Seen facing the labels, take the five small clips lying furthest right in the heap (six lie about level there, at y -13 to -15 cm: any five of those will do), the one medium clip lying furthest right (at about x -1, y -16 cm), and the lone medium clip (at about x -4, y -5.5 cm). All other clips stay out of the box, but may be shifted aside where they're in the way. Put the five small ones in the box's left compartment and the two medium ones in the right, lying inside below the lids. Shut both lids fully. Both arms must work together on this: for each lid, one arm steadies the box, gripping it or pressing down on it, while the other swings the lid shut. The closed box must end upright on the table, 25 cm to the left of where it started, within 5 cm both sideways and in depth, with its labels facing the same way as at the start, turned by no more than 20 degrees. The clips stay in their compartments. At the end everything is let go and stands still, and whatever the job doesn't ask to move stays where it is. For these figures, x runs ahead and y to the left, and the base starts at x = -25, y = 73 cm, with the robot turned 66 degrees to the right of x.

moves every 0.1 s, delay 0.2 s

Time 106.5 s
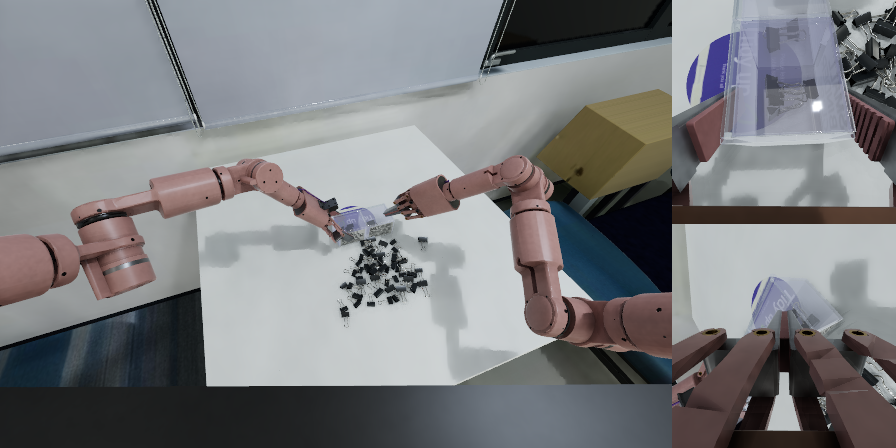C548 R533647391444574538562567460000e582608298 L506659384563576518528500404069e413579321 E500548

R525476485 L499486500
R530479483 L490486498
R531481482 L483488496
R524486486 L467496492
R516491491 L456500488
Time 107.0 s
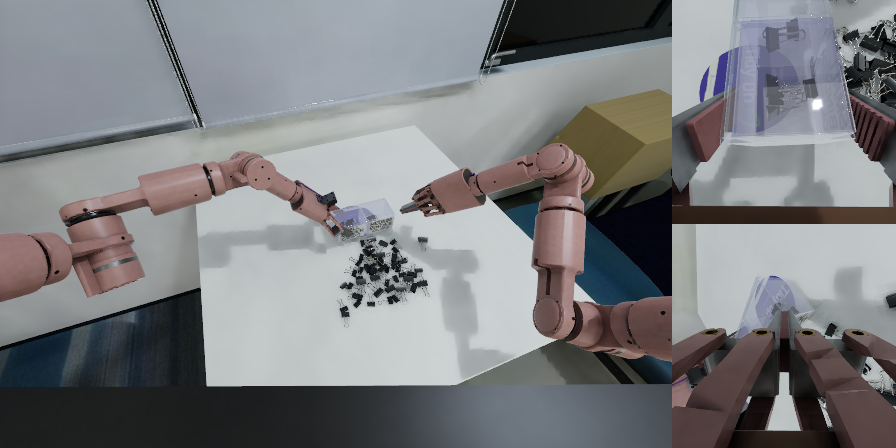C548 R545636382444574537562567460000e586609298 L504653383564575518528500404069e403580322 E500548

R508496496 L448504486
R502499499 L447503486
L447502486e450513484
L447502487e453511481
L448502487
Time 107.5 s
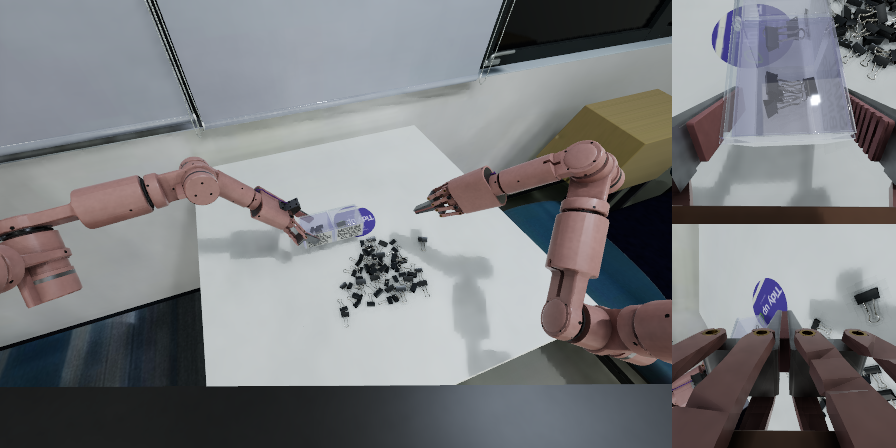C548 R549634380444574538562567460000e589610297 L478652376563575518527500404069e377585318 E500548

L448502486
L450502487
L453502488
L467505491
L479508495
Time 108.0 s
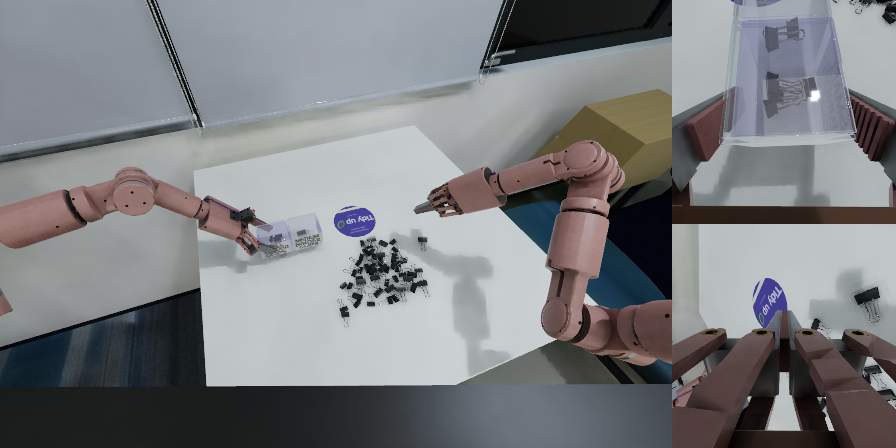C548 R549634380444574538562567460000e589611297 L452653368563575518527500404069e356586309 E500548

L490509497
L495510499
L498510499
L499510499
L500506500
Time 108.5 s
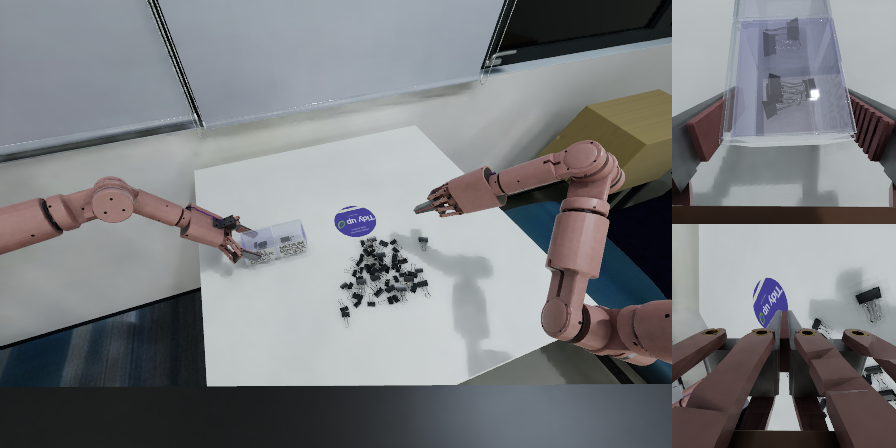C548 R549634380444574538562567460000e589611297 L446657367563576518527500404069e350586305 E500548

L500502500
hold
hold
L500500500500499500514
L500500500500499500509
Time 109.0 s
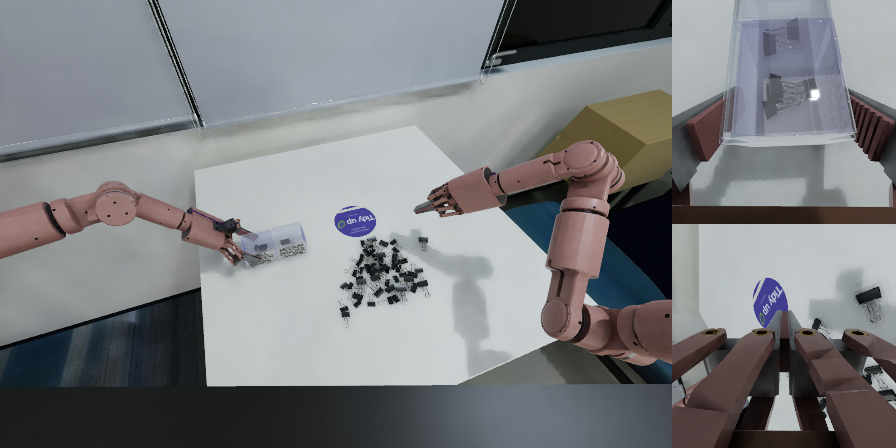C548 R549634380444574538562567460000e589611297 L446659367563576518527500404069e350587304 E500548

L500501500500500500506
hold
hold
hold
L499499499
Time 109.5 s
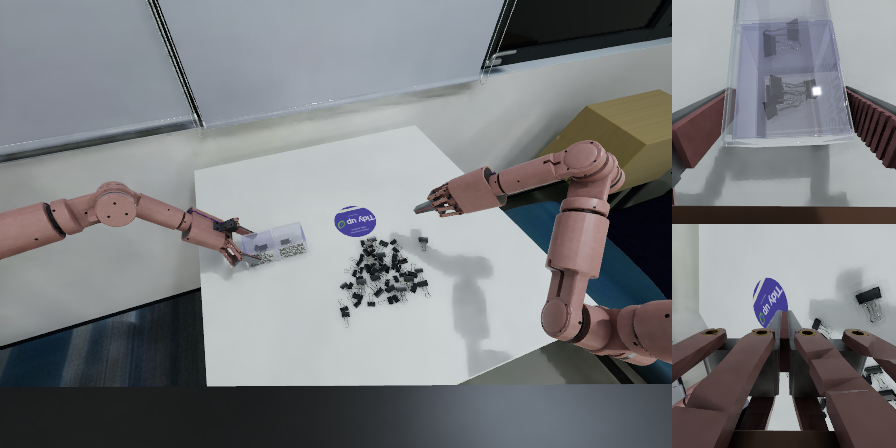C548 R549634380444574538562567460000e589611297 L446659367563576518528500404077e350586304 E500548

L497497499
L495495499
L493493499
L487485497
L482478495
L477474495
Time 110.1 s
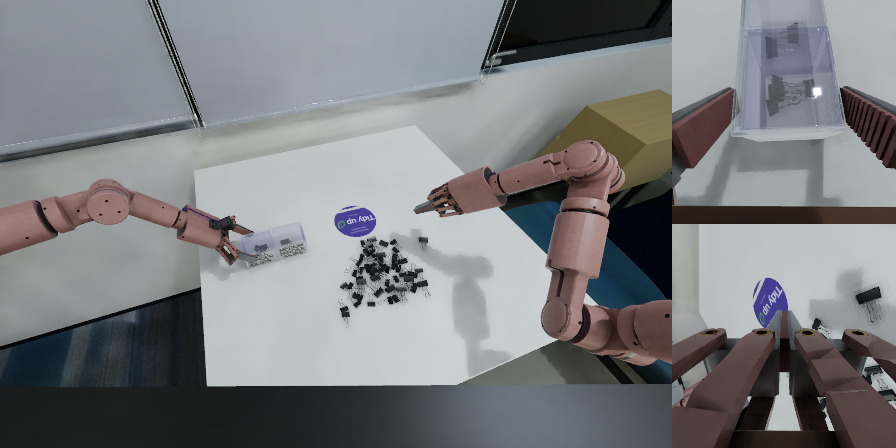C548 R549634380444574538562567460000e589611297 L443654366563575519528500404077e346583303 E500548

L475472494
L480479496
L485485498
L492492498
L498498500
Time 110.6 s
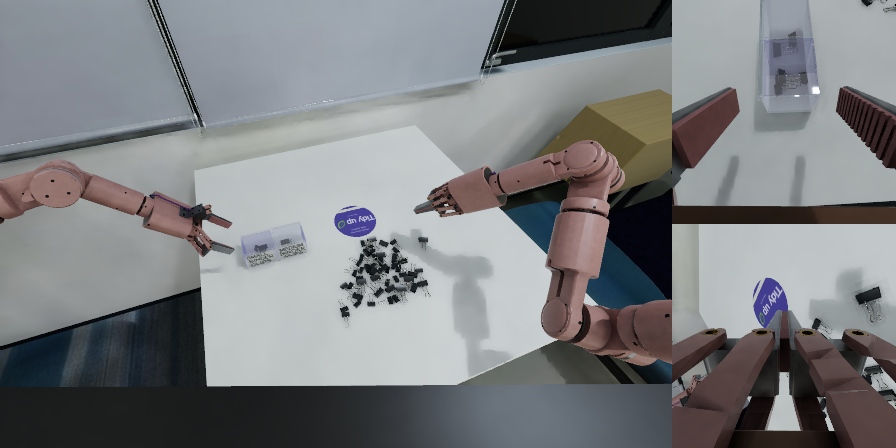C548 R549634380444574538562567460000e589611297 L433642363563575519528500404077e338575300 E500548

hold
hold
hold
hold
hold
